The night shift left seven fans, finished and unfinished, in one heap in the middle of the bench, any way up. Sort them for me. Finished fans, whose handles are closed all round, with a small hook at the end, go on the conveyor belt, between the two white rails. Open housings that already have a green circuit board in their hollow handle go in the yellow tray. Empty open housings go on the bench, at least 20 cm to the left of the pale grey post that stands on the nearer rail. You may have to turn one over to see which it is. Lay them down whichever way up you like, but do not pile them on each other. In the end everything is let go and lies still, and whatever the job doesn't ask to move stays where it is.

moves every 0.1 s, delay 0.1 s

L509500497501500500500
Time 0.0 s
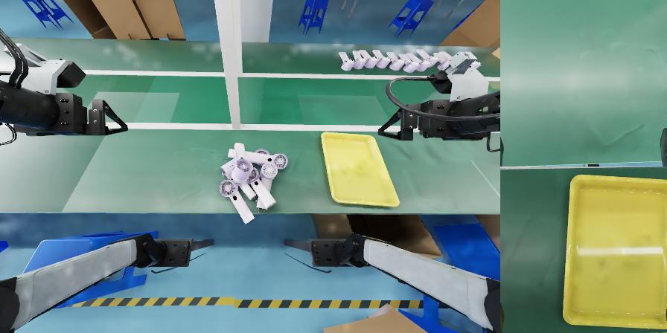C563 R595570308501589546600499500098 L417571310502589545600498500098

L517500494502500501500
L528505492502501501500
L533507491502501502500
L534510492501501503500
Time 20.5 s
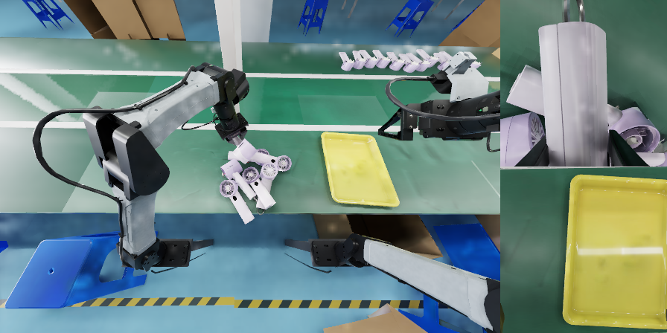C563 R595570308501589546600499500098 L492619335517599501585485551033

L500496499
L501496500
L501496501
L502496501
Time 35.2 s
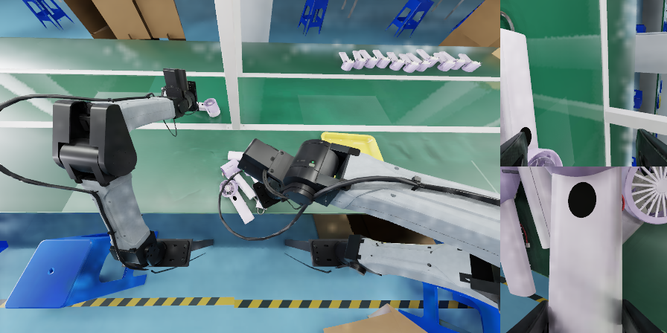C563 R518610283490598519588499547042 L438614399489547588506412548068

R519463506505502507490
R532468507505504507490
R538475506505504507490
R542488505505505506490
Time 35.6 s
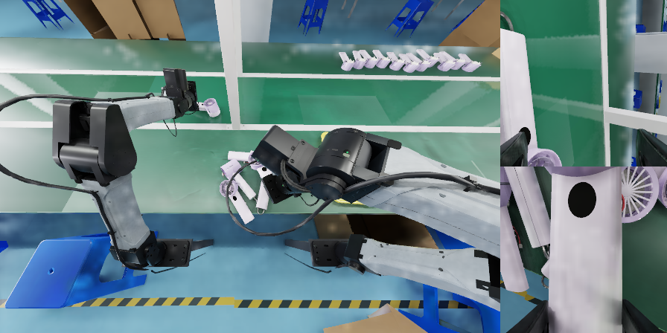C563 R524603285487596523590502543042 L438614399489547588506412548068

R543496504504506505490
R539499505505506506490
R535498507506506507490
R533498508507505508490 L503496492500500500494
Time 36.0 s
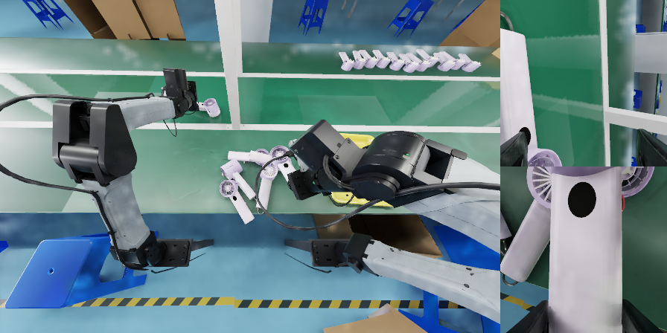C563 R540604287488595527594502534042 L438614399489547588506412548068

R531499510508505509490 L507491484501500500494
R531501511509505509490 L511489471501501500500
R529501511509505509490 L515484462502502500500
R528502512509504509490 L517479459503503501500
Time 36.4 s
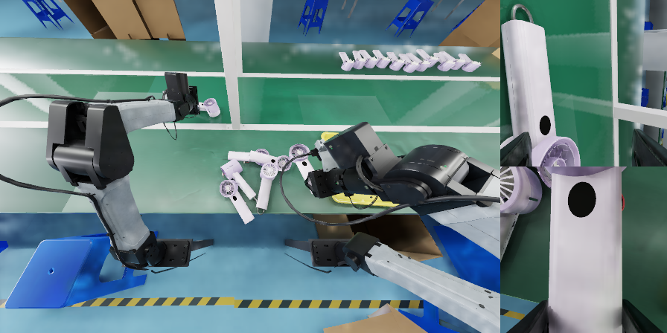C563 R554606289489594533597504524042 L440617393490550586507414551063

R527502513510503509490 L516478460503504501500
R527503513510503509490 L515484460501506502500
R526503513511502508490 L515490459499508503500
R525503515511501508490 L516494458497510504500
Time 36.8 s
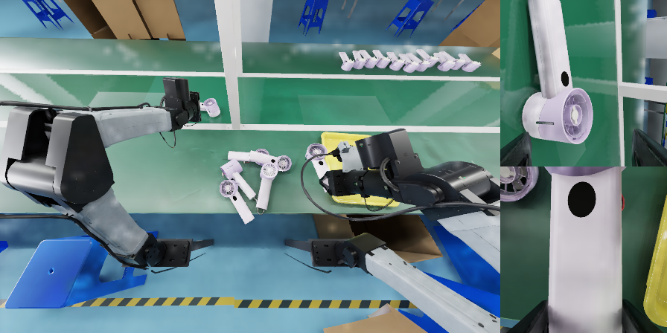C563 R568611291489592538599507512042 L446613380494552585510415552063

R525503516512501508490 L518496456496512504500
R524505517512501508490 L519498455495513504500
R523505518512500507490 L519501453493514505500
R522507519512500507490 L519504453492514505500
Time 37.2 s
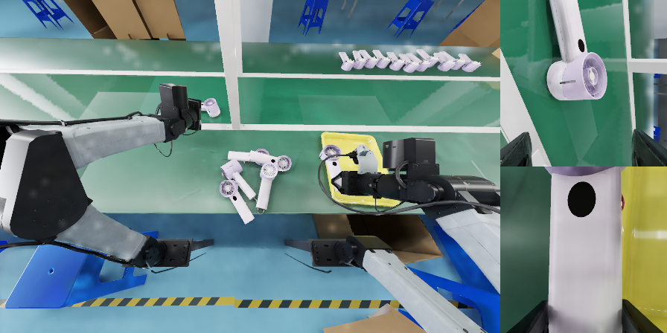C563 R581616293490590542599511501042 L451612368502555584518417553063

R522508520512499507490 L519506452492514505500
R523511520511499506490 L518508451491514505500
R523511520511498505490 L518509450491514505500
R521509521512496504490 L517509450490514506500
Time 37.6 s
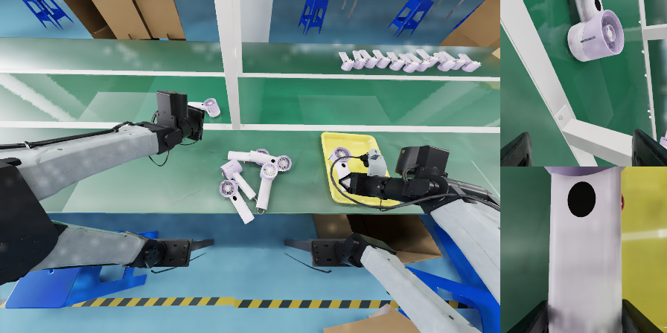C563 R590622294489589544599515494042 L456611356510559580527421555063

R520509521512495503490 L517510449490514506500
R517509520512494502490 L516511448490513506500
R514509519511494501490 L515512447490513506500
R509509518511494501490 L514513447489513506500
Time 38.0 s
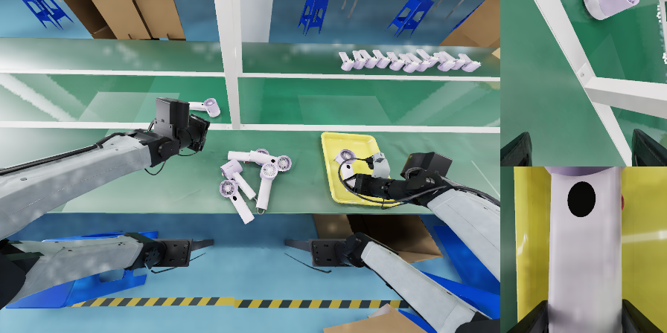C563 R599629296488588546598518491042 L462611343517565574538426556063

R505509517511494501490 L514513448489513506500
R501508515510495501490 L513514448489513506500
R498506513509495501490 L513515447489513506500
R497503513509496500490 L512516447489513506500
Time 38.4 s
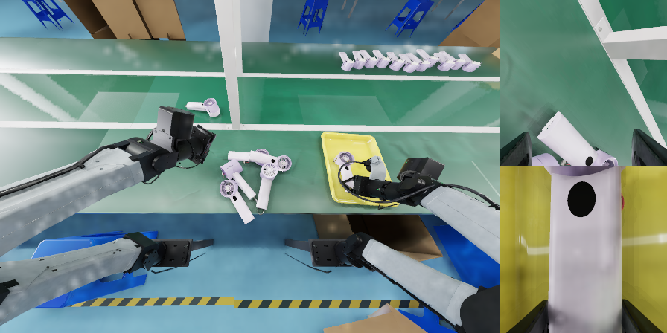C563 R603636298487587547598519493042 L469612327525572565550433555063

R496503511508496501490 L511515447489513506500
R495501508507497502490 L510515447489512506500
R495499507506497502490 L510515447489512507500
R494498506505497502536 L509515447488512507500
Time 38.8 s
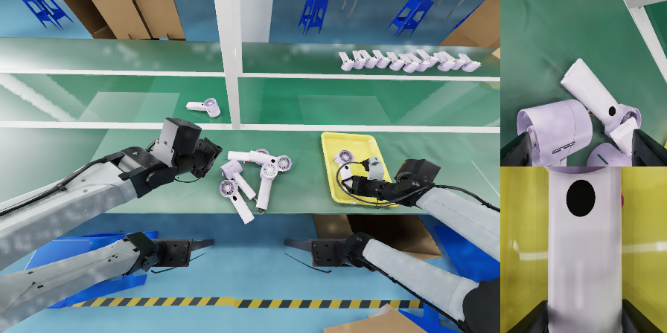C563 R604637299487586550598518495042 L475613313531577556560439552063

R494497505504497502536 L508516447488511507500
R494497505504498503531 L506516447488510507500
R493497504504498503500 L506515447489510506500
R494490503505498502500 L505514448490508506500
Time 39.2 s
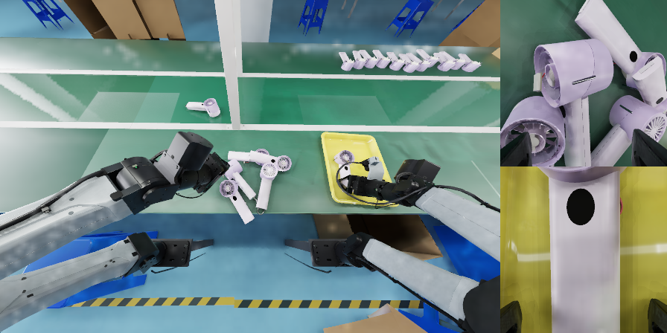C563 R604638300487585551598517496077 L481614299534583544570446547063

R496482502506498502500 L505515449490506505500
R498470498507498501500 L504514452492503505500
R500458496508497500500 L501514455493501505500
R499450496507497500500 L497513464495498505500
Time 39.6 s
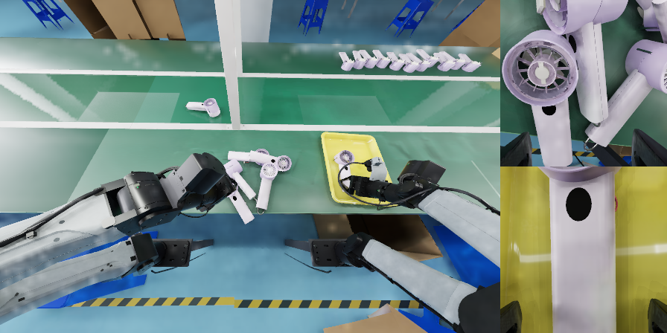C563 R605635298489585552599516495077 L488615284538586534576451542063

R496450496505496501500 L494512473497496505500
R492459493503496503500 L491511482498494505500
R489467493502496505500 L489513490499494505500
R488473495501497505500 L487514496499495506500
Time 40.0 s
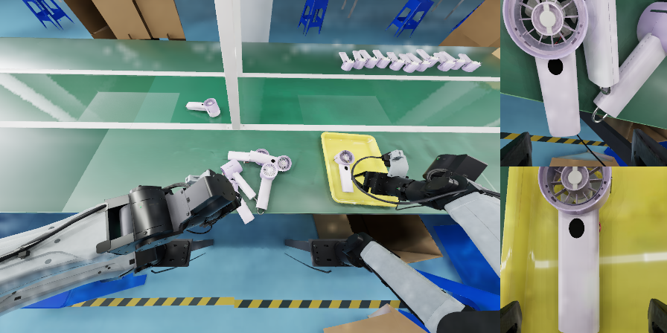C563 R607622297492583555599513496077 L490616275537588530577453542063

R488474499502497504500 L486514499499496506500
R490475501503497503500 L487514499499497507500
R491477502504497503500 L487515498499497507500
R491485502503498503500 L487515498499497507500
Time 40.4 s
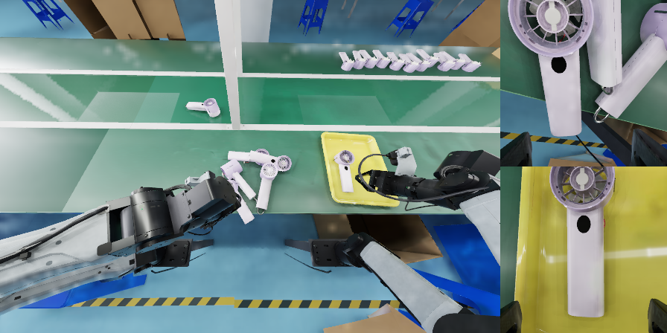C563 R607617296490584553599515496077 L490616274536588531577453544063

R490492502503497504500 L487513498499497506500
R490496502502498504500 L488512498499498506500
R491498501502498505500 L488512498499498506500
R491498502502498505500 L488512498500498506500
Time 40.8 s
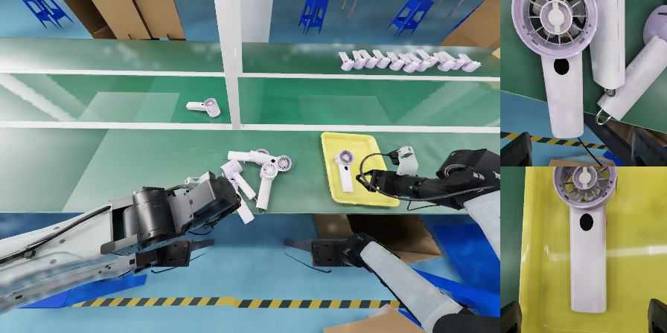C563 R606616295489584552599516496077 L490617275535588531577454544063

R491498502502498505500 L488512498500498505500
R491497502503498504500 L488511498500498505500
R491496502503498504500 L488511498499498505500
R491496502503498504500 L489511498500498505500
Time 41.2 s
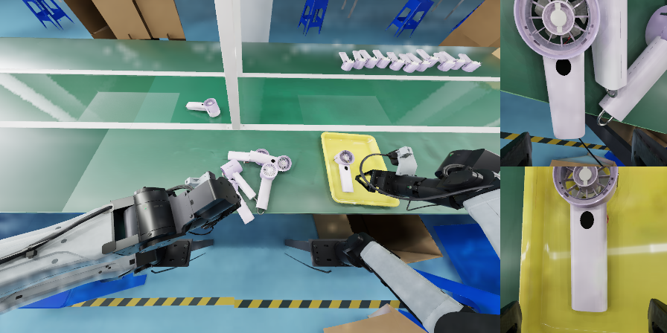C563 R606617295488585552599516495077 L490617274535589531577454544063

R491496503503498504500 L489511498500498505500
R491496503503498504500 L489511498500498505500
R491496503503498504500 L489511498499498505500
R491496502503498504500 L489511498499498505500
R491496502503498504500 L490509498499499504500
R493496502503498503500 L491508499500499504500
R493496502502498503500 L491508499500499504500
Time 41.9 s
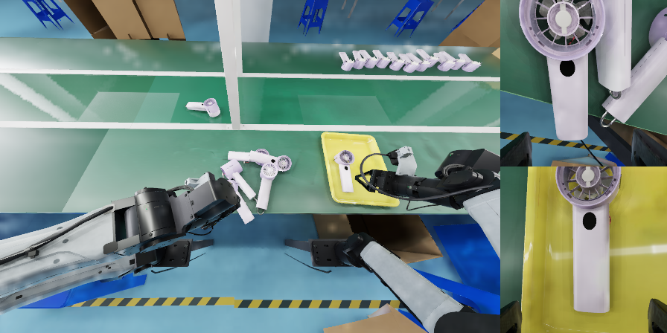C563 R606616296487584552598517496077 L489618274534589531577455545063

R494497502502498503500 L491508499500499504500
R494497502502499503500 L491507499500499504500
R494496502502499502500 L492507499500499504500
R494496502503499502500 L492507499499499503500
R495496502503499502500 L492507498499499503500
R495496502503499502500 L492507498499499503500
R495496502503499502500 L492507498499499503500
R494496502503498502500 L492507498499499503500
R494496502503498502500 L492507498499499503500
R495496501502499502500 L492507498499499503500
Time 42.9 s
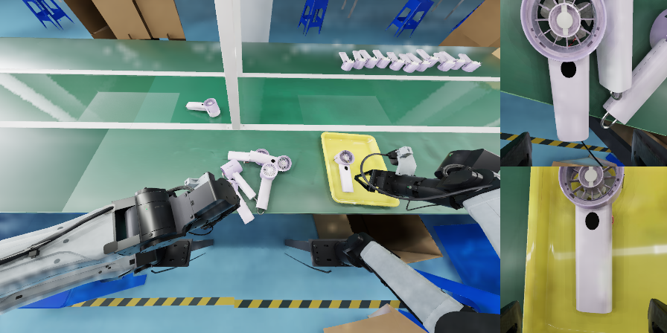C563 R605616296486584552598518496077 L489618274533589531577455545063

R496497501 L492507498499499503500
R496497501 L492507498499499503500
R496497501 L492507498499499503500
R496497501 L492507498499499503500
R496497501 L493506498500499503500
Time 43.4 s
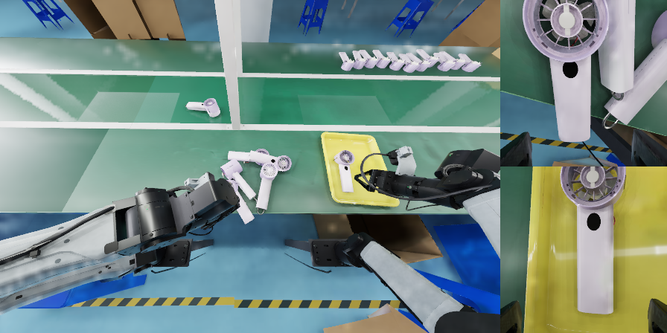C563 R605616296486584552598519497077 L488619274533589531578456545063

R496497501 L496503499
R496497501 L498501500
R496497501
R497497501
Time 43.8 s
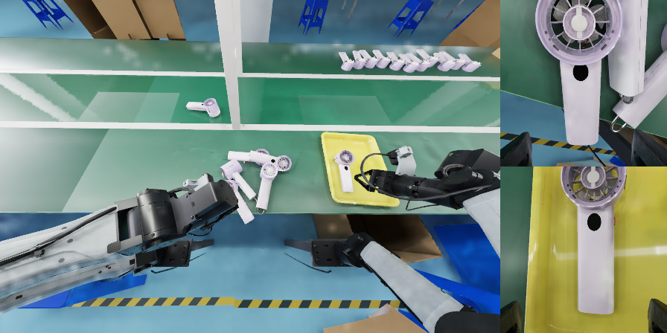C563 R605616296485584552598519497077 L487620274531590530578458546063

R497497500
R498498500
hold
hold
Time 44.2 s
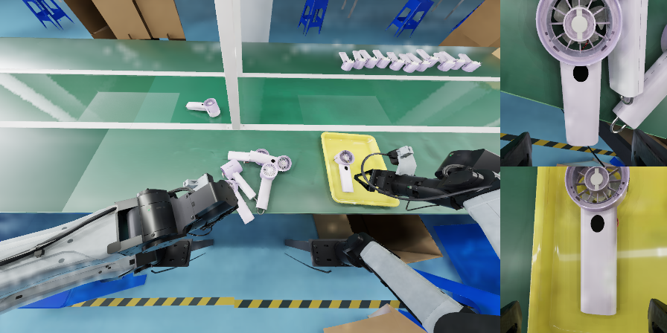C563 R604616296485583553598520497077 L487620274531590531578458546063

hold
L502506502500500500493
L504513504500500499493
L508522507
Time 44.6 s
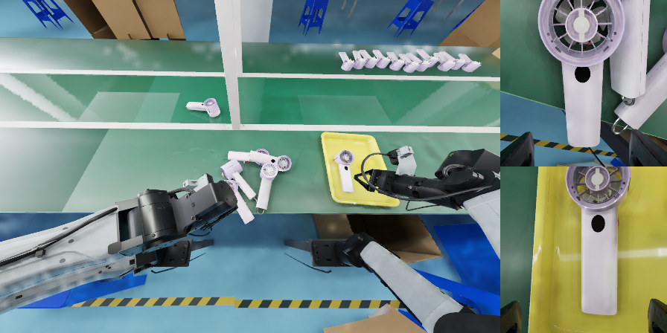C563 R604616296485583553598520497077 L487621274530590531578458546058

L512526511501501497500
L516525513502501496500
L518521515502501495500
L520517514502502494500
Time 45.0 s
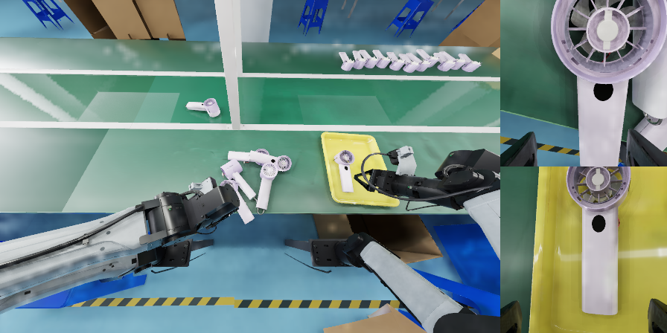C563 R604616296484583553598520497077 L487630275528591530579460547056

L519514514502502494500
L517512511501502495500
L516510509501502495500
L514508507501502496500
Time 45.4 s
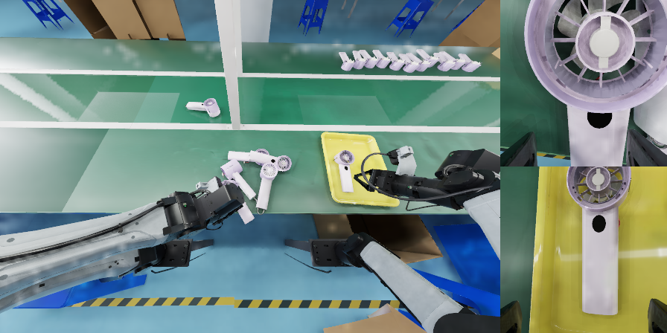C563 R604616296484583553598520497077 L490636278529590532578459546056

L511507506500502496500
L509504505500502497500
L507503503500502498500
L506501502499502498460
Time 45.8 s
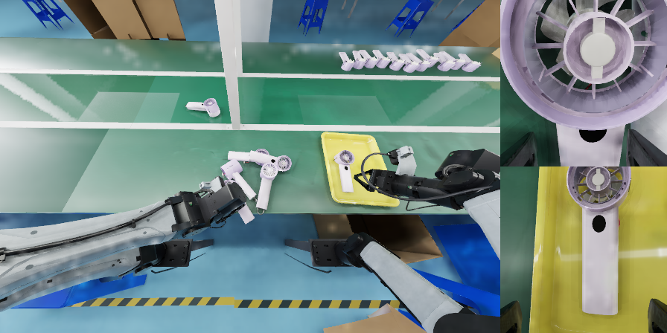C563 R604616296484583553598520497077 L492638280530590533578457546056

L505501501499502498460
L503502501499502499460
L503502501499502499460
L503502501499502499460
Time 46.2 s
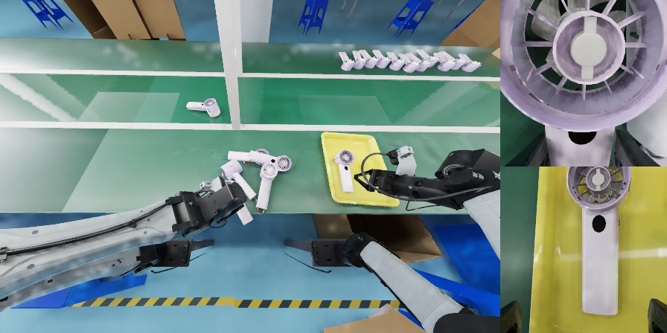C563 R604616296484583553598520497077 L492637280531589533577456546041

L504497501
L505491502500502498490
L506482503500502497490
L508472503501502496490
L508460503501502495490
L507452502502502494490
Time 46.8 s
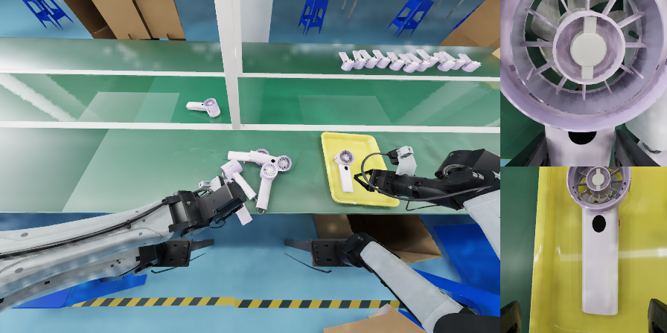C563 R604616296484583553598520497077 L492634280531589533577456546041

L500452498501502495490
L493456494
L489464491
L487469490
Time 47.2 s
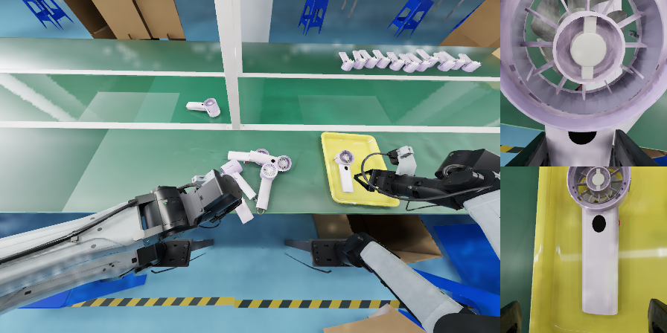C563 R604616296484583553598520497077 L492621279536587535575451544041

L491482492498502501490
L495492495498502502490
L500499497497502502490
L502501499498501501490
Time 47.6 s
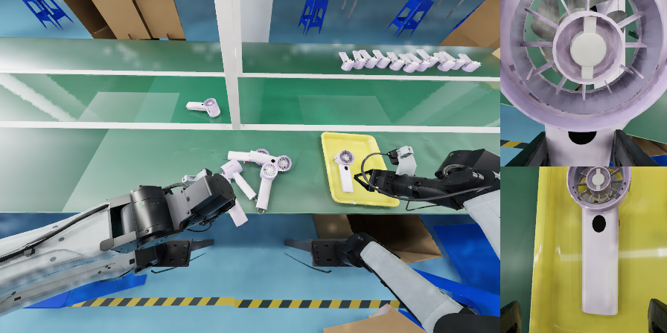C563 R604616296484583553598520497077 L487617277533588534576454545041

L504501500498501501490
L505499500
L505498501
L506496501
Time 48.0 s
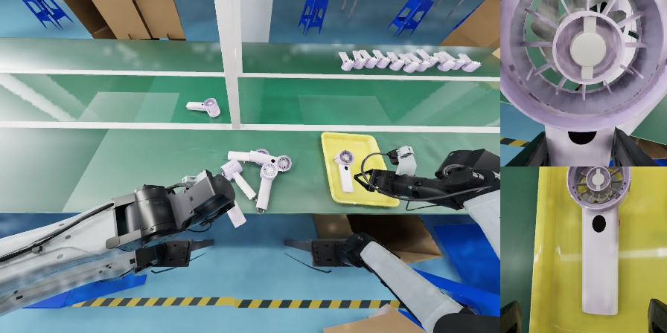C563 R604616296484583553598520497077 L487619277531590532578457546041

L506495502
L506495502
L506495502
L507495501
L507495501
L506495501
L506494502
L506494502
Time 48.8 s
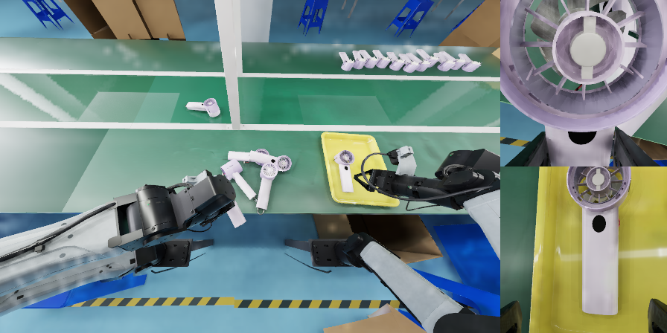C563 R604616296484583553598520497077 L486619277530590532578458546041

L507494502
L507494501
L499491504501502496490
L490488507501502495490
L478490510501504497490
L467496511501506501490
L462504509499510506490
L461507507497513508490
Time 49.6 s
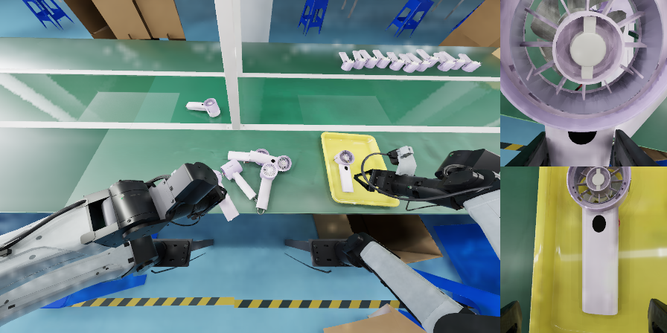C563 R604616296484583553598520497077 L479616282532588534576455546041

L462506506497515509490
L463506505497517509490
L463507504496518509490
L463507505496518509490
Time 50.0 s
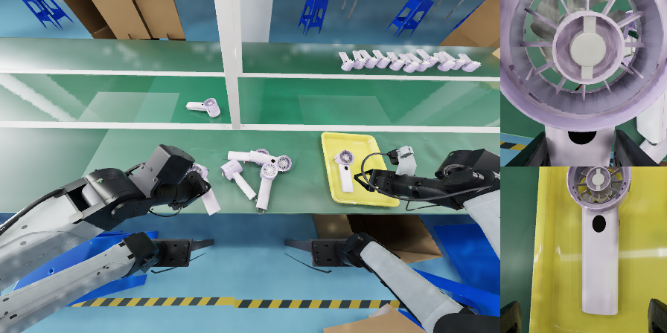C563 R604616296484583553598520497077 L465618286525592530583464543041

L465507507496518509490
L466505509496519509490
L467502512497519508490
L467497516499519507490
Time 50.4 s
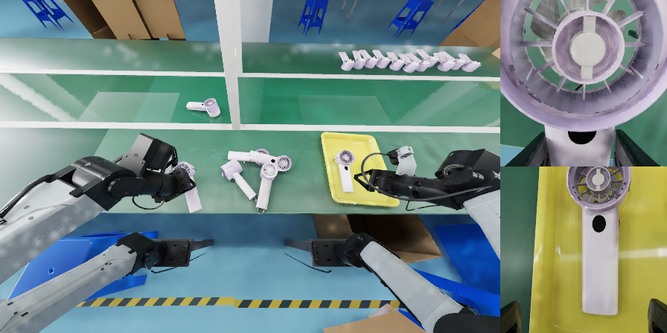C563 R604616296484583553598520497077 L450622289516596522590476537041

L467497517500518506490
L467499516500518507490
L466501515500518507490
L465501515500517507490
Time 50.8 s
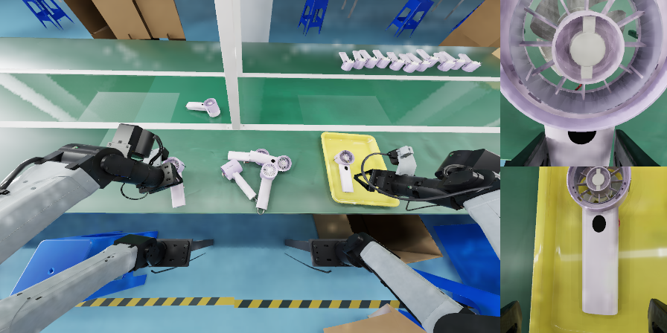C563 R604616296484583553598520497077 L438623294510598518595485527041

R492498502502498498515 L463502517500516507490
R483495504504497497515 L462502518500515507490
R473497507505491494508 L464503519501513505490
R469504506504488492500 L465504520503511504490
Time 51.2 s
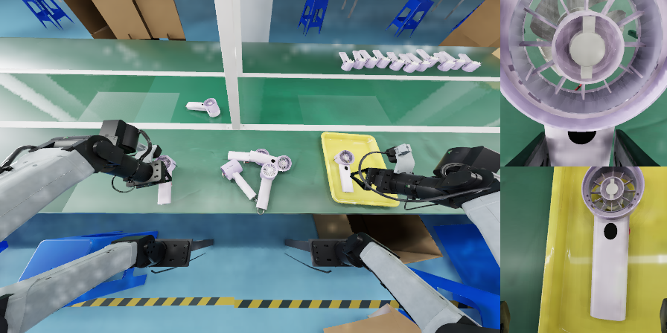C563 R600613298484581556598518503091 L426625297506599513598492518041

R471512505503485491500 L468504520504508502490
R476513504503483489500 L471505520505507502490
R480511506504482487500 L478508518504506501490
R480509507506481486500 L483510516504505500490
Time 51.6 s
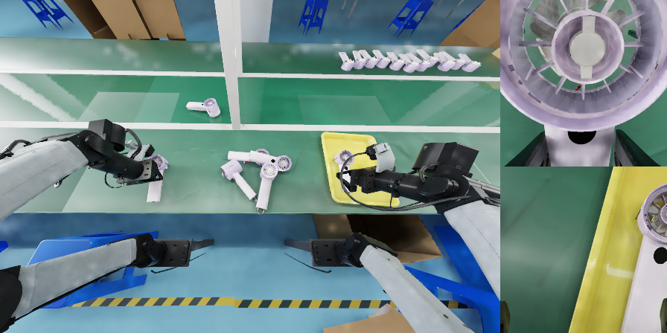C563 R588613300478579557597510523091 L416629299504599511599495514041

R479510507506480486500 L490512512504504500490
R479511506506479485500 L495512509504503500490
R479512507506479485500 L499512506503503499490
R479513508506479485500 L500513504
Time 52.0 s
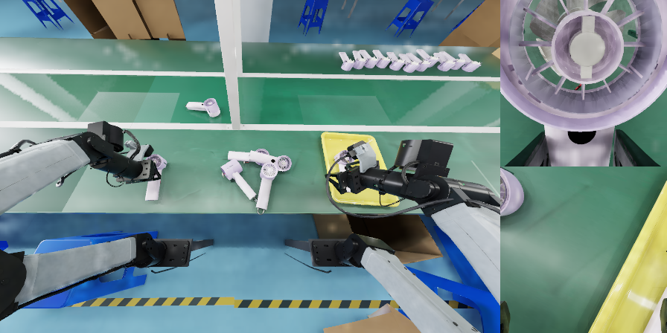C563 R579614302472578556588498547091 L412632301503599512599496512041

R480515508505479485500 L500509504
R480517509504479485500 L500506504
R480515509505479485500 L500503504502501499536
R479513510507479485500 L500502504502500499536
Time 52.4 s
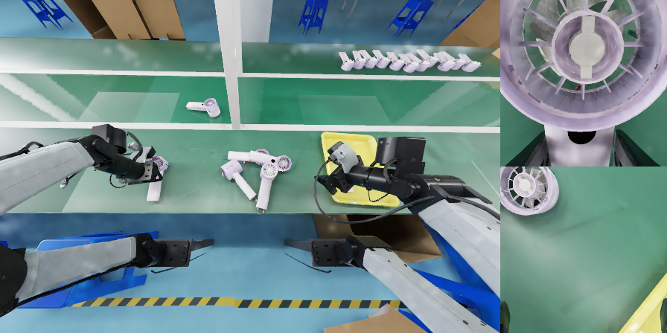C563 R569616304467579552573486567091 L412634301503599512599496510042

R479507512509479485500 L500502503502500499532
R479504514510479485500 L500502502
R479502515510479485500 L500496503
R478498518512478486500 L499488503503500499500
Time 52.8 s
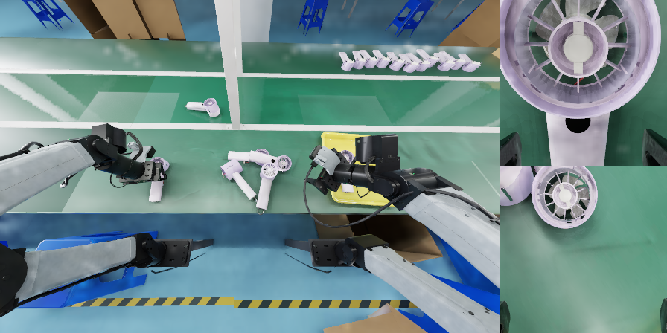C563 R560618305464580548552475582091 L412634302503599513599496510075

R475497519512480487500 L498475504504500499500
R473500518511481487500 L497462506506500500500
R476502516508487490500 L497452505506501500500
R482502515506493493500 L499453501504501500500
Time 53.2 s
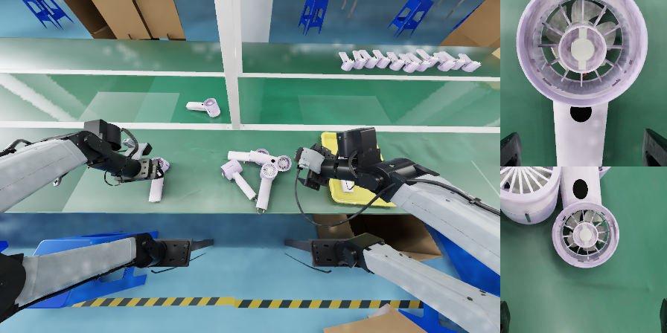C563 R550618308461580545528464589091 L411628303502599516599496511075

R489501514505498495500 L501462495
R496502511504500496500 L503470493
R501504508503502496500 L503476493
R505506506502502497500 L502478495
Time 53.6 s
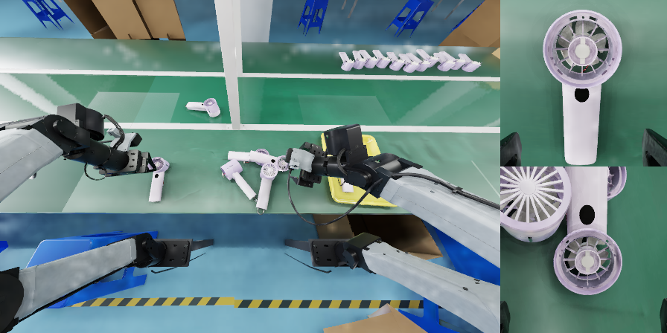C563 R545618310461580545521461589091 L411617303501598518599497511075

R505507504501502497500 L502479497
R505508503500502497500 L501482498
R505508503500502497500 L501489498501501498500
R505508503500502497500 L501496498500501498500
